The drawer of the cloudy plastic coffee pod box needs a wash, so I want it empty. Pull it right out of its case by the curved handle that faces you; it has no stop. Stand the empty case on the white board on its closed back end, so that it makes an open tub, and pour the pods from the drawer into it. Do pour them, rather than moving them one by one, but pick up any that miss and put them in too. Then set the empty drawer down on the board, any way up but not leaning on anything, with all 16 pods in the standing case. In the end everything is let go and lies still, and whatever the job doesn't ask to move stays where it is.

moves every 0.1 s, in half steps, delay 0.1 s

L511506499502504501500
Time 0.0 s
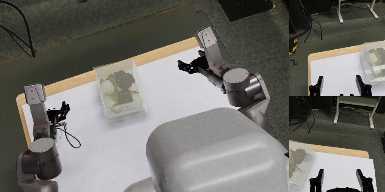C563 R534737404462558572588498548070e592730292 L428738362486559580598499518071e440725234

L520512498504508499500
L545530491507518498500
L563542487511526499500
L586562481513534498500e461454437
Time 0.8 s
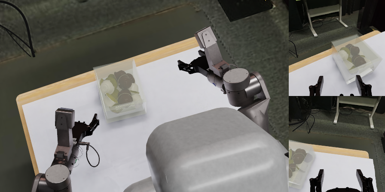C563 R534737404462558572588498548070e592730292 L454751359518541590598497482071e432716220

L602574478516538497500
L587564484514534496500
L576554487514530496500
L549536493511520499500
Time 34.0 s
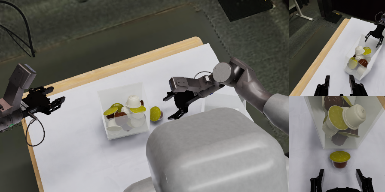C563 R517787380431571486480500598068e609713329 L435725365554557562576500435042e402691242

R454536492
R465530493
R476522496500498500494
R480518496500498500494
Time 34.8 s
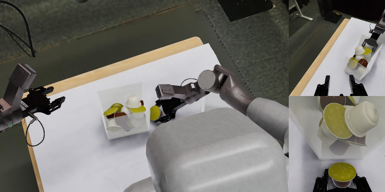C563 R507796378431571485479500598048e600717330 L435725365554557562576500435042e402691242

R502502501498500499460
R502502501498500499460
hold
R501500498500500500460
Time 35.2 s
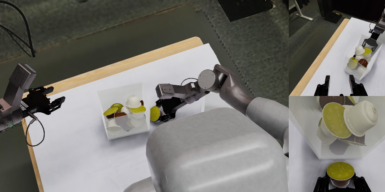C563 R507796379431571485479500598042e599717330 L435725365554557562576500435042e402691242

R501500498500500500460
R501500498500500500460
R503500499500500500460
hold
hold
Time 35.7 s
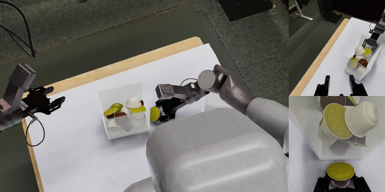C563 R507796378431571485479500598042e600717330 L435725365554557562576500435042e402691242

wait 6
R506488502
R511478504
R518446508499508497490
R523420507497514495490
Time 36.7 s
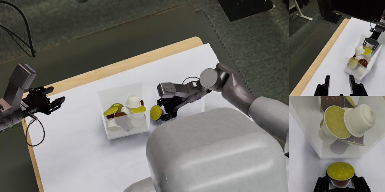C563 R509792379431571485480501598042e602716330 L435725365554557562576500435042e402691242

R515390507499528491490
R506376506496540486490
R496366499496542486490
R496366501496542486490
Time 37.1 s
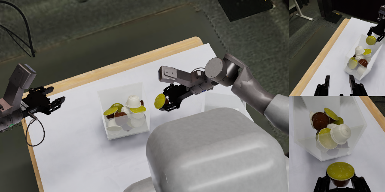C563 R512771381436577499505505600042e612712327 L435725365554557562576500435042e402691242

R484376497496544486490
R473384498498546487490
R436418484497544489490
R435450481493554475490e439436617
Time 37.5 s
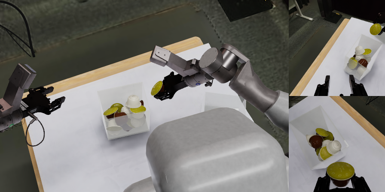C563 R508749381443581514533508594041e611711329 L435725365554557562576500435042e402691242

R414472466490566465490e379462615
R396488452485578455490e323466620
R380512434480582450490e294404657
R378534423475588440490e259344675
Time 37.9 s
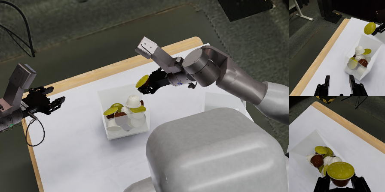C563 R491742383443578525553512584041e600705342 L435725365554557562576500435042e402691242

R417574425475578433490e280352650
R470610442481564427490e312370614
R519626473492546432490e364402572
R528604505505520459490e423448530
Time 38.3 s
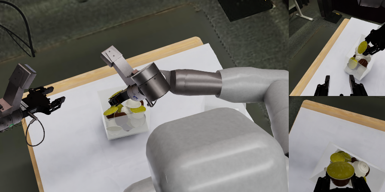C563 R478756372473592527580506560041e579695355 L435725365554557562576500435042e402691242

R509560518506504487490
R498540506
R494520498
R497510497e497494503
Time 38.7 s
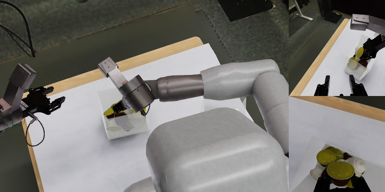C563 R479765375479593530581500559041e572691358 L435725365554557562576500435042e402691242

R496500499
hold
hold
hold
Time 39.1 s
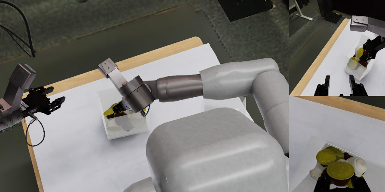C563 R479766375479593530581500559041e572690358 L435725365554557562576500435042e402691242

hold
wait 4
R500500500500500500518
R501500498500500500518
R501500498500500500516
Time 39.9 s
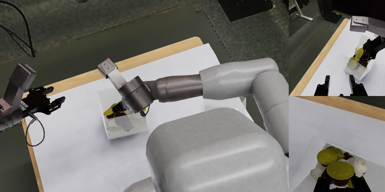C563 R479765374479593530581500559048e571690358 L435725365554557562576500435042e402691242

R501498498e499478508
R503488499e500470513
R503474503
R505446497
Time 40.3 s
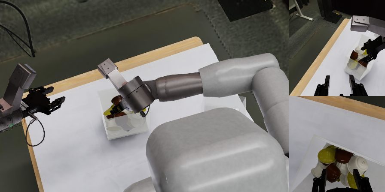C563 R479764374479593529581500559058e571687360 L435725365554557562576500435042e402691242

R510424495
R527408509506492506500
R548410522509484511500e584442514
R583430541512474514500e635444499
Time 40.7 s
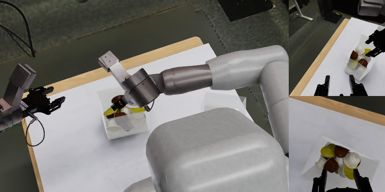C563 R482750373475592530578501562058e579681361 L435725365554557562576500435042e402691242

R604444556518468516500
R621458562518468516500
R618460557515468518500
R611464553512474514500
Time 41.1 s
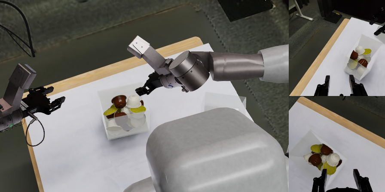C563 R500738382455584531559502580058e607672356 L435725365554557562576500435042e402691242

R600468547513478513500
R569476535510484509500e570490440
R549488524505492504500
R522496509
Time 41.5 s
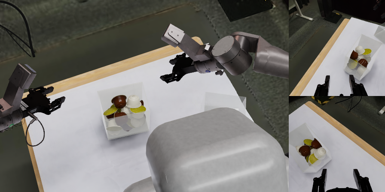C563 R516732390443577529545500589058e627667343 L435725365554557562576500435042e402691242

R513500506
hold
hold
hold
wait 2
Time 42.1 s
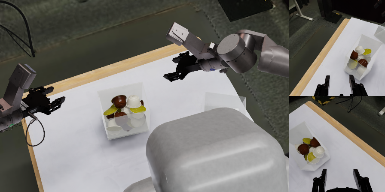C563 R518732391443577529545500589058e629667341 L435725365554557562576500435042e402691242

hold
hold
hold
hold
